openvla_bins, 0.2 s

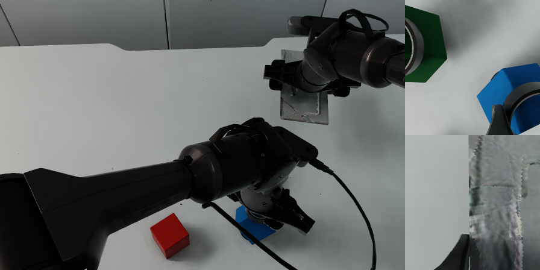R 197 -98 734, 8 9 99, 99 12 -9, 89. L 94 117 612, 12 45 89, 77 52 -37, 46. Camera 667, 0 -57 -82

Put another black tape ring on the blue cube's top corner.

128 128 128 128 128 128 198 128 128 128 128 128 128 89
